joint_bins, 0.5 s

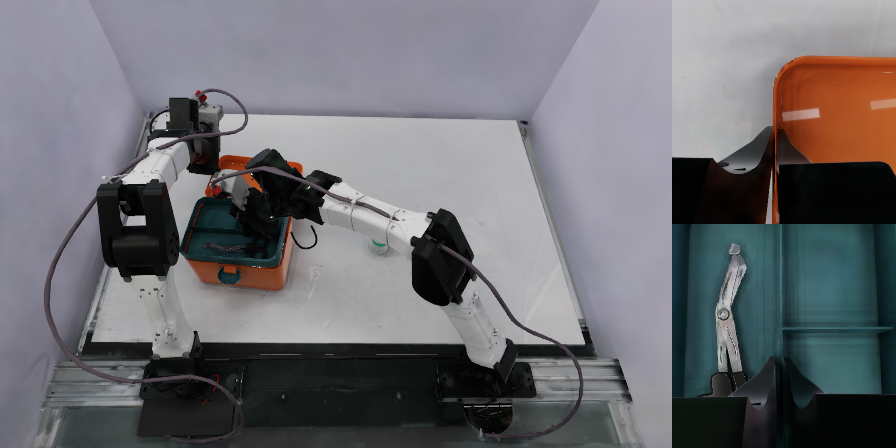R joints 56 129 117 -32 -21 -18, 286 205 149, 9 75 -65, 99 -13 -1, 2. L joints 3 113 89 -29 8 5, 487 308 106, 59 -11 -80, -11 -99 5, 2. Camera -185 39 940, 52 -3 -85, -1 -100 3

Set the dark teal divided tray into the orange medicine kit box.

128 123 114 143 127 130 0 126 128 127 129 127 126 0
